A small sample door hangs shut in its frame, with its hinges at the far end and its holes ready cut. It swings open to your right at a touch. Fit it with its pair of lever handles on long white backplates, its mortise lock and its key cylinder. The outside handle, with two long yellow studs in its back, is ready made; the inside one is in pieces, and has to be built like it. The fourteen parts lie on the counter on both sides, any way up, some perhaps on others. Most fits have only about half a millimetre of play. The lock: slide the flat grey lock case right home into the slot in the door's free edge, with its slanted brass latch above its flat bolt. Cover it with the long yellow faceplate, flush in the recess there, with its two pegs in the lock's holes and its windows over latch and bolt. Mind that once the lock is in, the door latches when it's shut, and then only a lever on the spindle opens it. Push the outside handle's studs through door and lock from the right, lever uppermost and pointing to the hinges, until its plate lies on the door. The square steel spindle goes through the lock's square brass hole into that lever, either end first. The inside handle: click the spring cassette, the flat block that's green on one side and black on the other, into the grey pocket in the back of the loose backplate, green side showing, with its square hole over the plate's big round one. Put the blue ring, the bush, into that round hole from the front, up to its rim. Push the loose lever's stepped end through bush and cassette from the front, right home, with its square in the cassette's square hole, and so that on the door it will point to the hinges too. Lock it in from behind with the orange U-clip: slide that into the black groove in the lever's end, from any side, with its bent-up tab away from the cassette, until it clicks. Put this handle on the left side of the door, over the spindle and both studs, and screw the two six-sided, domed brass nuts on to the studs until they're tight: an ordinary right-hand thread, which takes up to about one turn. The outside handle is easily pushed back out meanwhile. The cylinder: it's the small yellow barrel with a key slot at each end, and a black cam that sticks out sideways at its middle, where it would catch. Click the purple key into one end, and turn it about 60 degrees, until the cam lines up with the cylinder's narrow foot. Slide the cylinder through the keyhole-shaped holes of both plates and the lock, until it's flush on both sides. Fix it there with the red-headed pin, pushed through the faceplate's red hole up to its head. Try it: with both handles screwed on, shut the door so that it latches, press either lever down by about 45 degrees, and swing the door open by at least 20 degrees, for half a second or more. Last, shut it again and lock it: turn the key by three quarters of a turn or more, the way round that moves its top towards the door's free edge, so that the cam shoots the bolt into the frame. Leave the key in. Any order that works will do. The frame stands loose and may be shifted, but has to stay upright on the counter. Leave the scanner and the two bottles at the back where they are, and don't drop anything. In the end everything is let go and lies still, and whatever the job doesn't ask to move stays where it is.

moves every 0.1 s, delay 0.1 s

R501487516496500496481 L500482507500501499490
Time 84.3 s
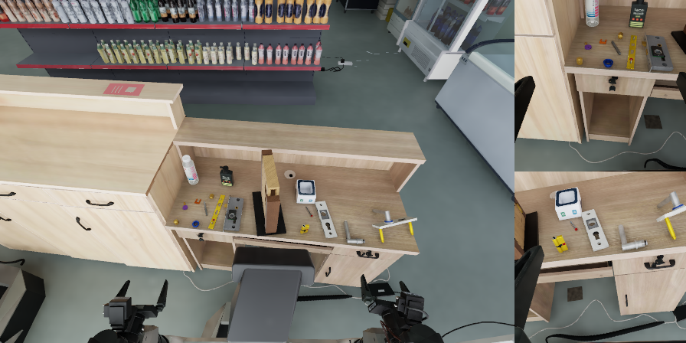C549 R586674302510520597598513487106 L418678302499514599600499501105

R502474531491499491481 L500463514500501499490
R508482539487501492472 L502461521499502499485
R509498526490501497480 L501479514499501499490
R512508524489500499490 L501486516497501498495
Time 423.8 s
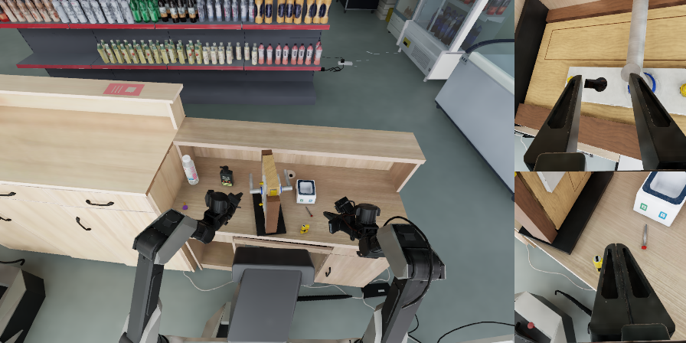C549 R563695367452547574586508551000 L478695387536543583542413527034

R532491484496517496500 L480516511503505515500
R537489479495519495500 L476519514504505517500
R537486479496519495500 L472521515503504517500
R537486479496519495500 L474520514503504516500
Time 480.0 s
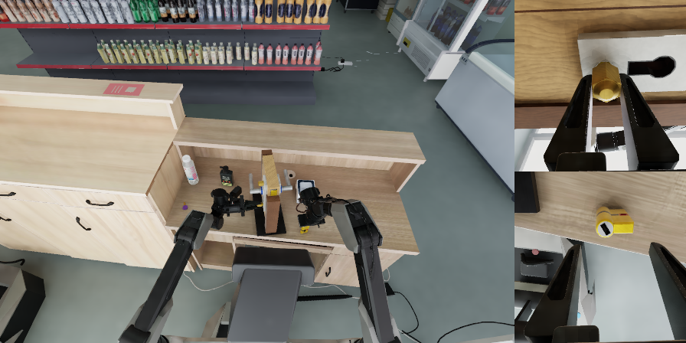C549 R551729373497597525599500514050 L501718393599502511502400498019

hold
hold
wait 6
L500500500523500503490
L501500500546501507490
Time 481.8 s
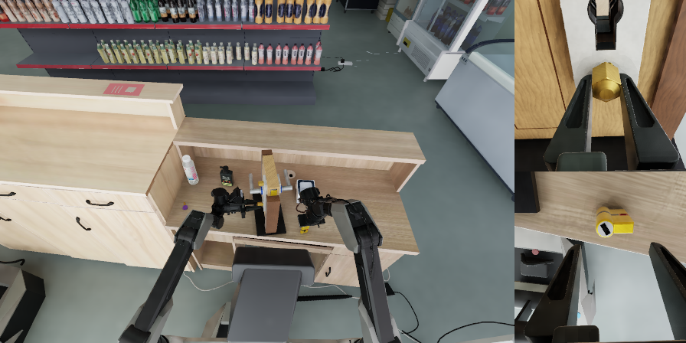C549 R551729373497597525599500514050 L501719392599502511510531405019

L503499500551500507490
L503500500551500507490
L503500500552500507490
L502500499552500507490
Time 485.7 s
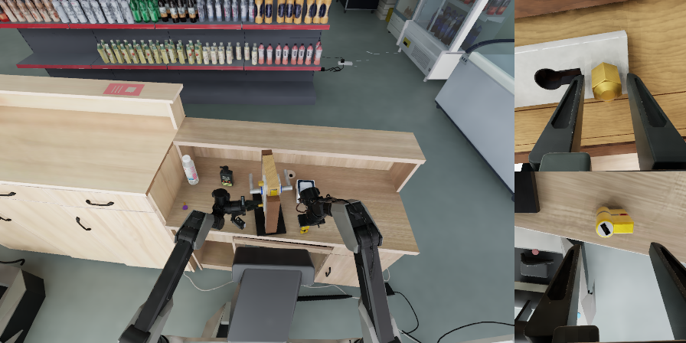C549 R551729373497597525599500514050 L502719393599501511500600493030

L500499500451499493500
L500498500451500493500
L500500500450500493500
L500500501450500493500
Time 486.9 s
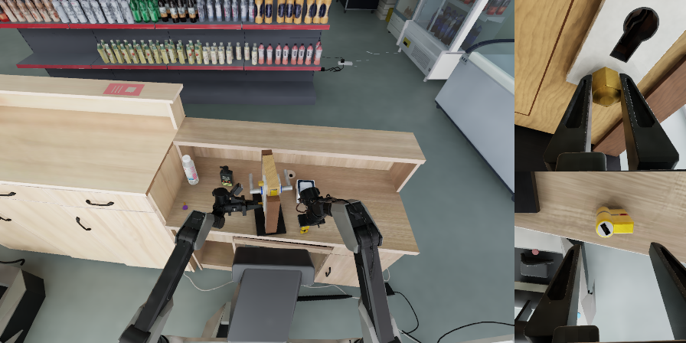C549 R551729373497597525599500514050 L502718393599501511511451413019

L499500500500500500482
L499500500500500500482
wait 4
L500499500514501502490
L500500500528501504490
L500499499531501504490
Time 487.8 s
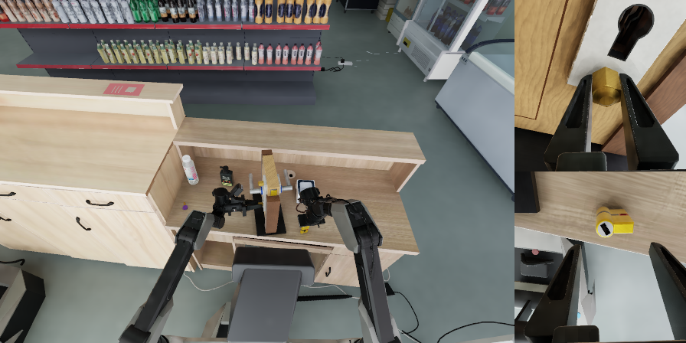C549 R551729373497597525599500514050 L502718393599501511511471405019

L501500499531501504490
L500500500531500504490
L500500500531500504490
L500500500531500505490
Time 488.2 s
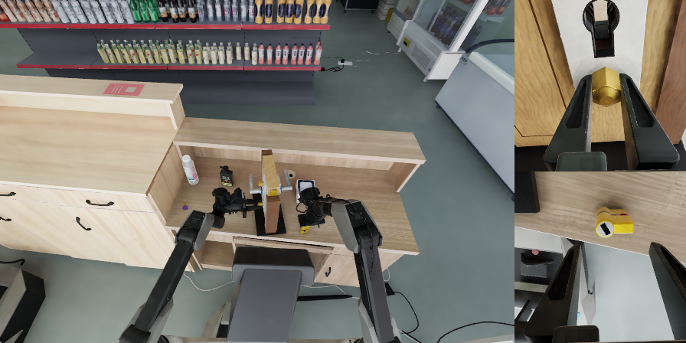C549 R551729373497597525599500514050 L502718392599501511511519402019

L500500500531500505490
L500499500530500504490
L500499501530500504490
L500500501531500504490
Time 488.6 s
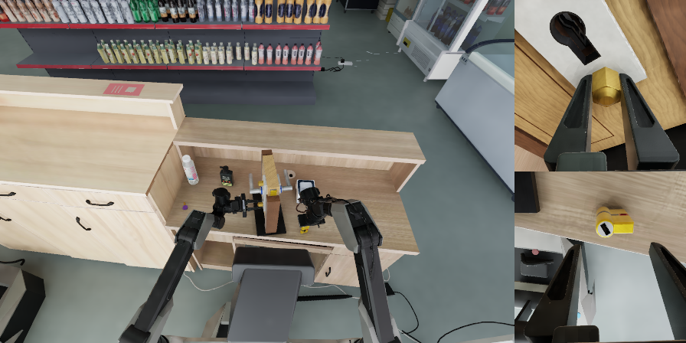C549 R551729373497597525599500514050 L503718392599501511507566425019

L500500500532500504490
L500500500532500505490
L500499501531500505490
L500499501531500504490
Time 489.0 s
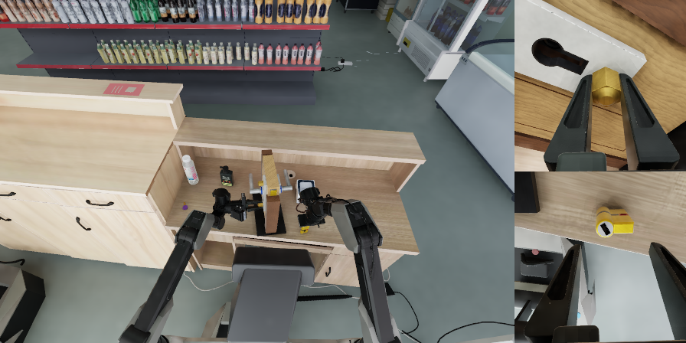C549 R551729373497597525599500514050 L503719392599501510503593464019

L500499501532500504490
L500499501533500504490
L500500500500500500490
L500500500500500500490
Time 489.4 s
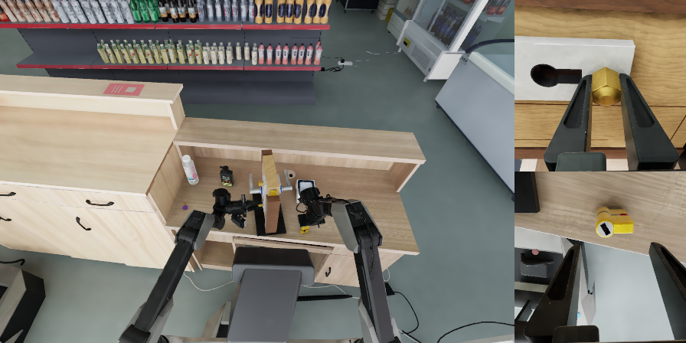C549 R551729373497597525599500514050 L503719392599501510500599488019

L500500500508500501490
L500500500504500501490
hold
hold
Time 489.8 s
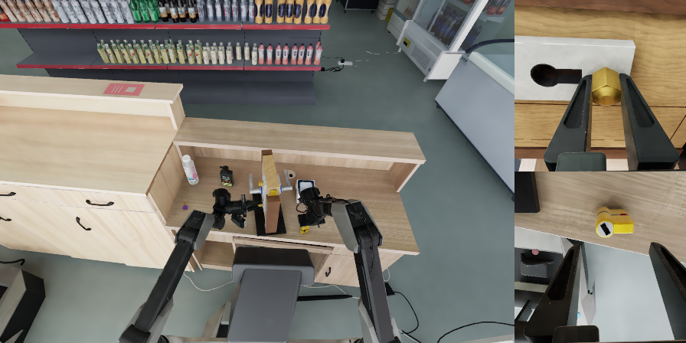C549 R551729373497597525599500514050 L503719392599501510500600492019

hold
hold
L500500500511500501490
L500500500521500502490
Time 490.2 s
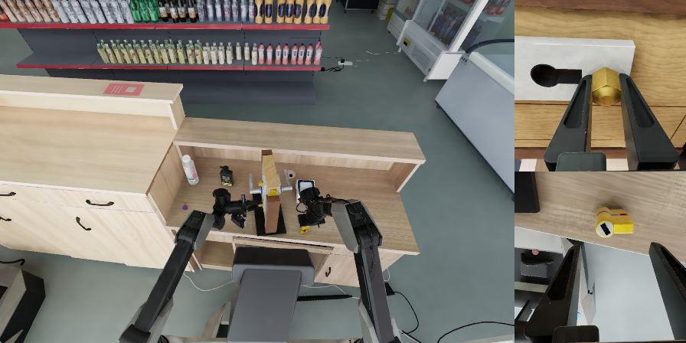C549 R551729373497597525599500514050 L503719392599501510499600502019

L500500500500500500490
L500500500500500500490
L500500500504500501490
hold
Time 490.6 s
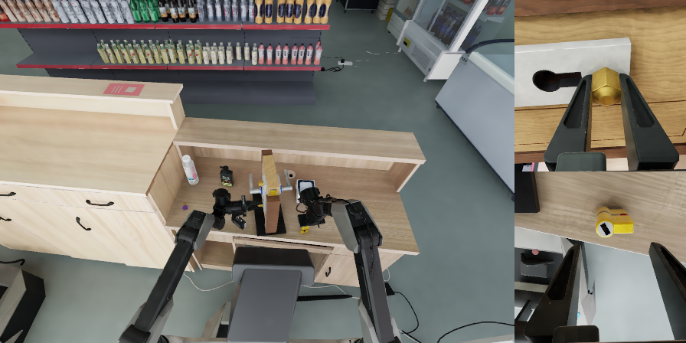C549 R551729373497597525599500514050 L503719392599501510498600506019

hold
hold
hold
R500502500 L500500500501500500509
R501504500
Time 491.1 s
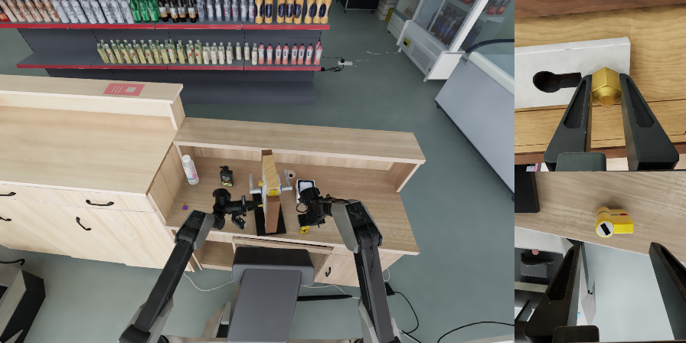C549 R551729373497597525599500514050 L503719392599501510498600506019

R501504500 L500500500500500500514
R501503499 L500500500499500499514
R501502499 L500500501500500500508
hold
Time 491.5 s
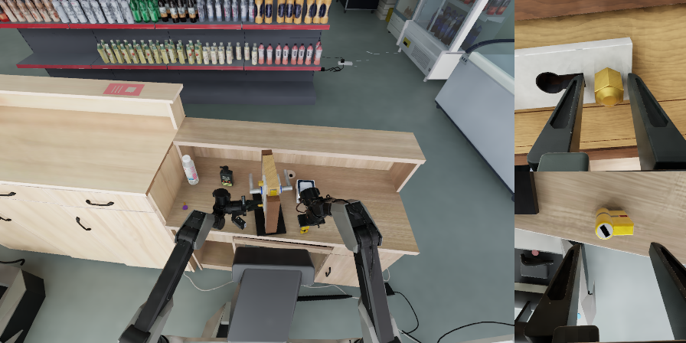C549 R551730374497597526599500514050 L503719392600501510498600508032

hold
hold
L492499500
L485500500
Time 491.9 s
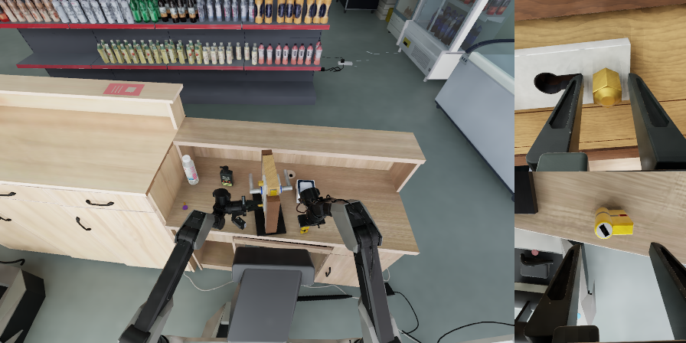C549 R551730373497597525599500514050 L502719391600501509498600507032

L485500501
L486500501
L488500499
L490500499
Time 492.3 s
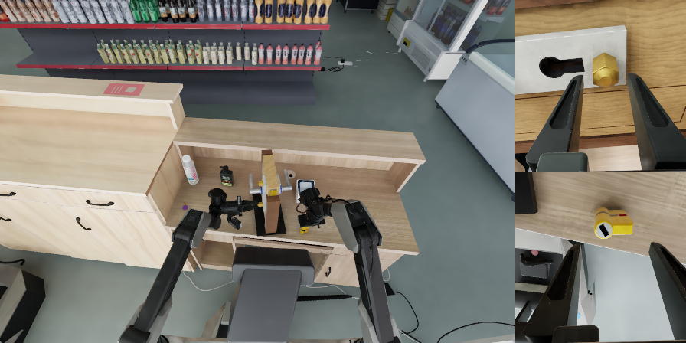C549 R551730373497597525599500514050 L497719392600501509498600507032

L490500500
L491500499
L491500499
L491500499
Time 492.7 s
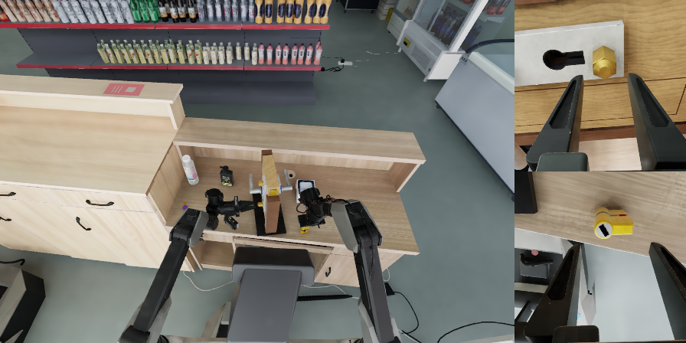C549 R551730373497597525599500514050 L494719391600501509498600507032

L493500500
L496499500
L498499500
hold
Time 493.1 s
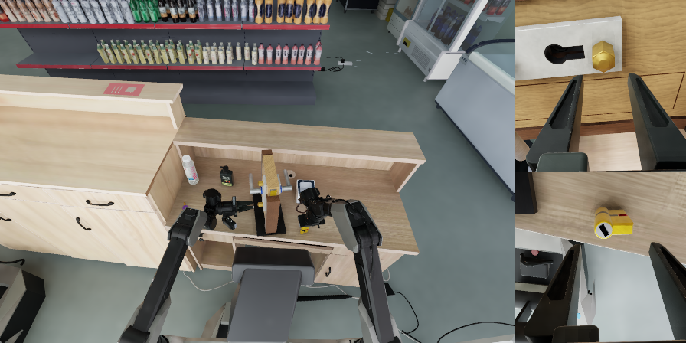C549 R551730373497597525599500514050 L493719391600501510498600507032

hold
hold
R500509502
R499517504
R500516501500500500500
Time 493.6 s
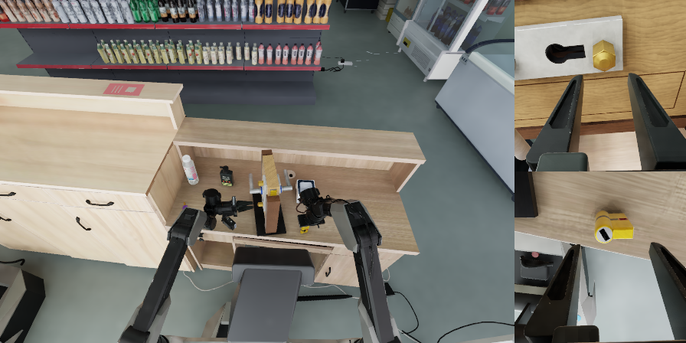C549 R551733375497596526599500514050 L492719391600501510498600507032

R500515500
R500513501
R500512502
R500511501499501500500
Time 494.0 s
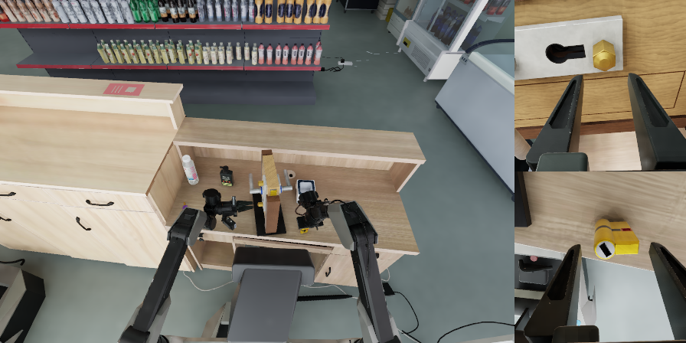C549 R551738375497596526599500514050 L492719391600501510498600507032

R499509501
R499508501
R499508502
R500508502
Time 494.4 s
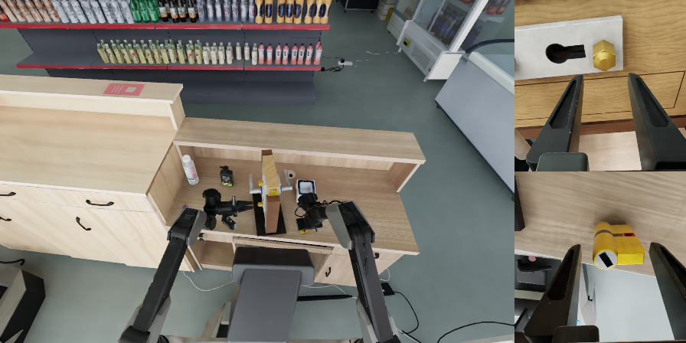C549 R551741375497596526599500513050 L492719391600501510498600507032

R500506501
R500503500
hold
R499499501500499501480
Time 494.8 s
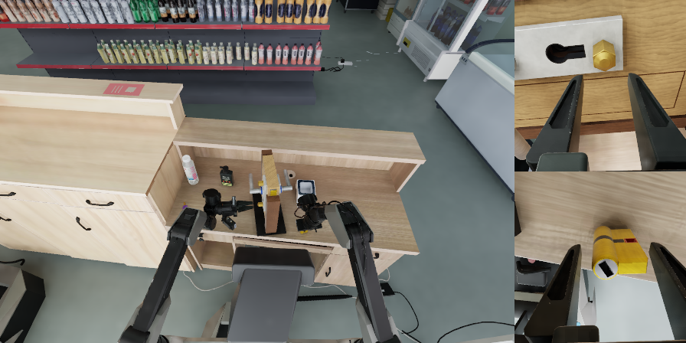C549 R551742376497597526599500513045 L492719391600501510498600507032

R499499500500499500480
R500499500500500500489
hold
hold
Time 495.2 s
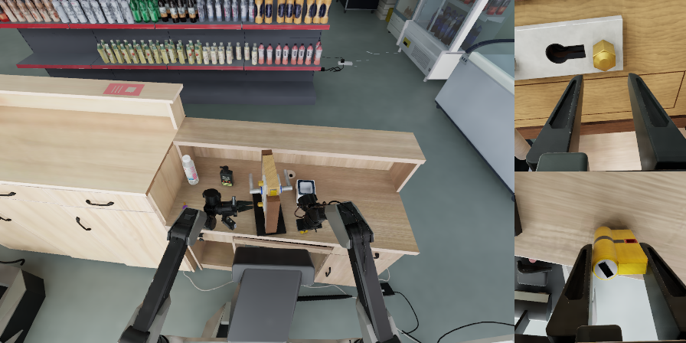C549 R551742375496597526599500513033 L492719391600501510498600507032

hold
R500499501500500500468
hold
hold
hold
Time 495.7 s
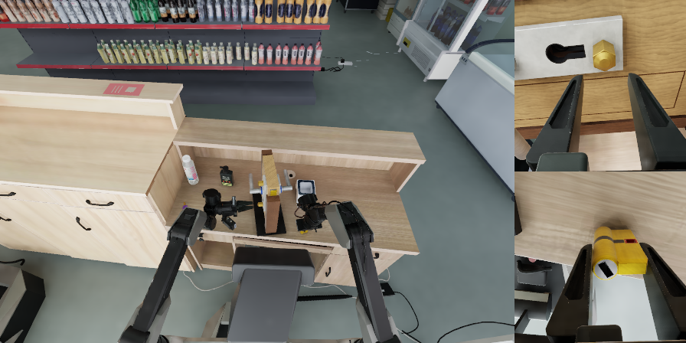C549 R551742375496597526599500513033 L492719391600501510498600507032

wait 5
R499484500 L502491491492499498500
R498469501501500500490 L504482481484500497500
R491457500503499508490 L505476477482500497500
R486452497505498515490 L504475477483500497500
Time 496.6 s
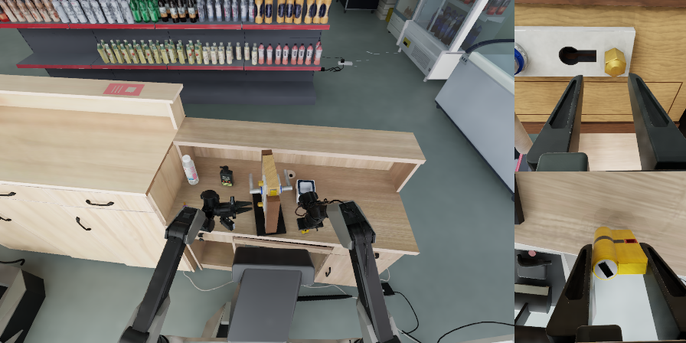C549 R549733374490596525599507515033 L492712385599500511501599486032

R485457491504498517490 L505476475483501497500
R486462490504498517490 L504477476482501497500
R486465489504498518490 L504477476482501497500
R485466488503497518490 L504477476483501497500
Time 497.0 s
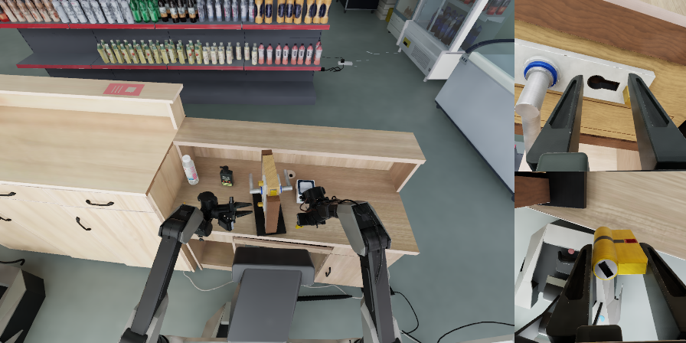C549 R542721371468591528594528519033 L492704377599500510504593464032

R485466489503497517490 L504477476483501497500
R485466489503498518490 L504476476482501497500
R485467488503498518490 L504476476482501497500
R486468488504497517490 L504476476483500497500
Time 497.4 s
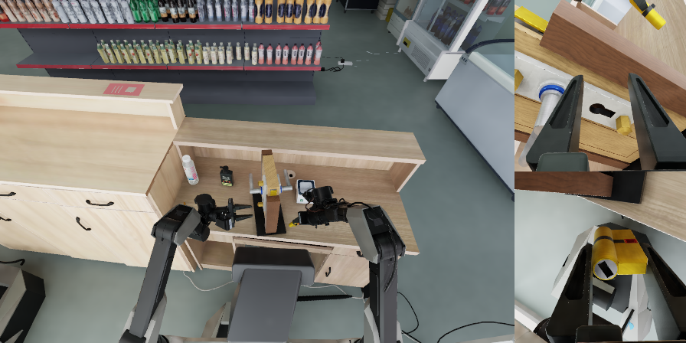C549 R535709366445578529583550523033 L493694368600499510507580440032

R485467488504497518490 L503476476483500497500
R485467488503497518490 L503476476483501497500
R484467487503497518490 L503476477483501497500
R483468486503497518490 L504476477483501497500
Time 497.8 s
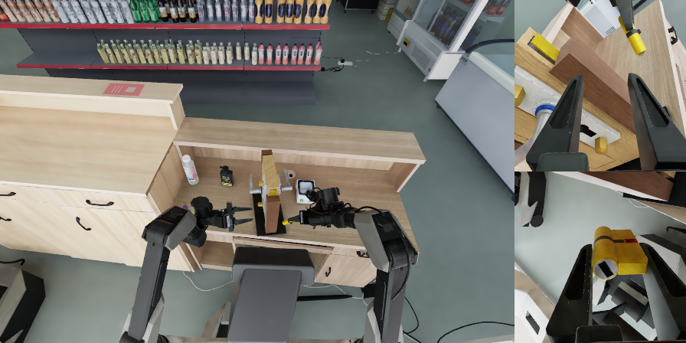C549 R528696362424558529564571529033 L493684358599498510510559420032

R483468485503497518490 L506476476483501497500
R483468485503496518490 L508477476482501497500
R484470486503496516490 L516484485488501498500
R487475487503497513490 L522491493495501499500
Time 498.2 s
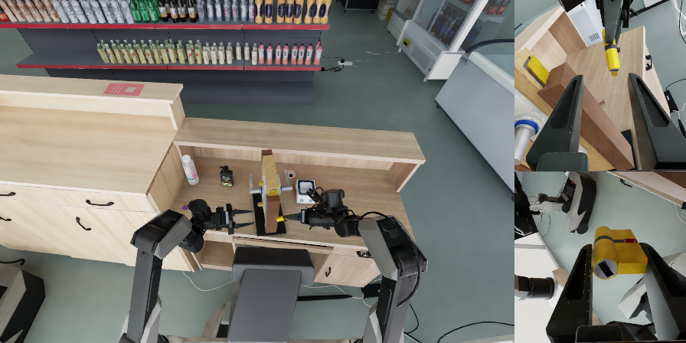C549 R523686358412539528547582533033 L496676352599497511511543410032

R489481489502497511490 L522497497496501500500
R492488492501498507490 L515498498
R493491493501498506490 L507499499
R493490492501498506490 L503500500
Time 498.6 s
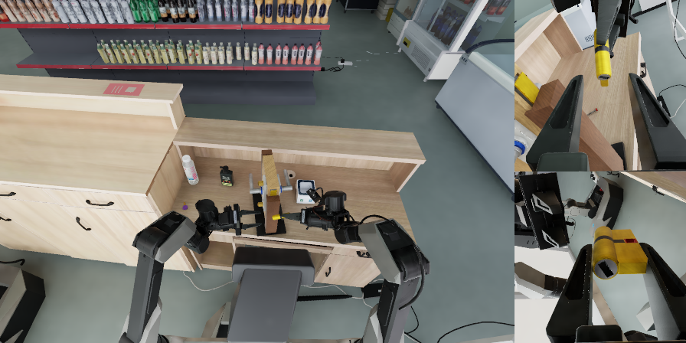C549 R519680356408528527536586536033 L501675351599497510510541409032

R494490493501498505490
R494491493501498505490
R494491494501498505490
R495493494501498504490
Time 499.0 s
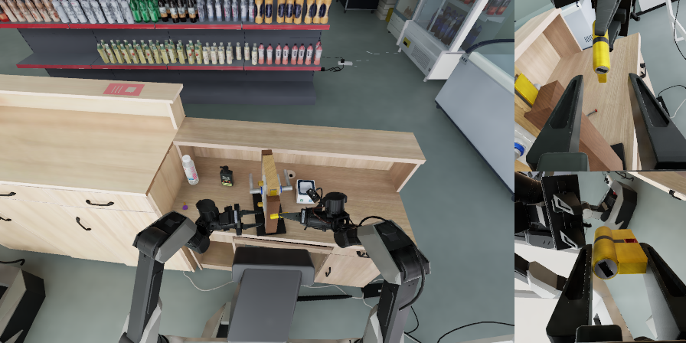C549 R518677354406520526529588537033 L501675351599497510510540409032

R495493494501498504490
R495495494500498504490
R496497496
R498500497
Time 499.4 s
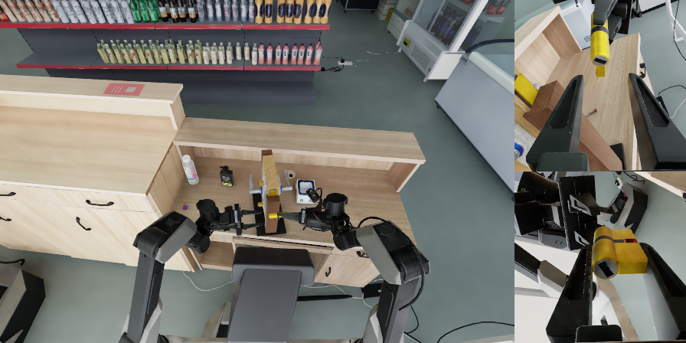C549 R517675354405516525526589538033 L502676351599497510510540409032

R498501497
R498500497
R498500497
R499500498
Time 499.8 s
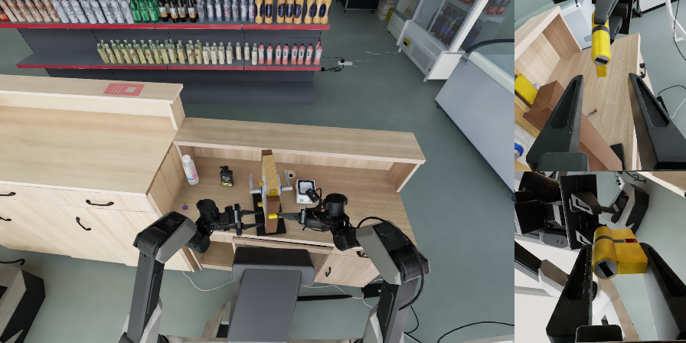C549 R516675353405516525525589538033 L502676351599497510510540409032

hold
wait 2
L508499501499500499500
L514498502
L513499500499500499500
